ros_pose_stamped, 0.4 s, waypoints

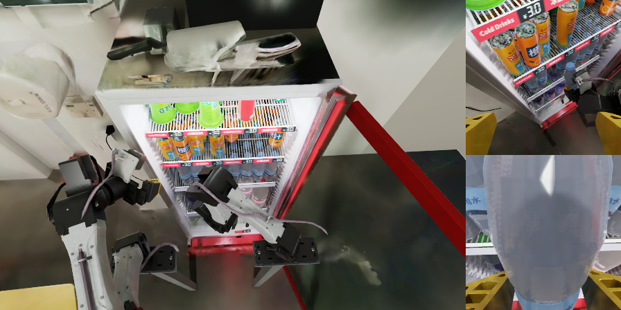R 287 -3 -153, 85 -2 -53, -1 -100 2, 54. L 188 190 232, 67 -40 -62, -53 -85 -3, 85. Camera -151 -48 852, 53 -3 -84, -6 -100 0
right_pose: {position: {x: 0.2875, y: -0.0030, z: -0.1531}, orientation: {x: 0.874, y: 0.001, z: 0.485, w: 0.013}}
right_gripper: {position: 0.0540}
left_pose: {position: {x: 0.1877, y: 0.1901, z: 0.2320}, orientation: {x: 0.863, y: -0.255, z: 0.422, w: 0.107}}
left_gripper: {position: 0.0849}

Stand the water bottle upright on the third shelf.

right_pose: {position: {x: 0.2912, y: -0.0019, z: -0.1465}, orientation: {x: 0.863, y: -0.015, z: 0.504, w: 0.020}}
right_gripper: {position: 0.0347}
left_pose: {position: {x: 0.1864, y: 0.1898, z: 0.2206}, orientation: {x: 0.868, y: -0.257, z: 0.410, w: 0.112}}
left_gripper: {position: 0.0854}
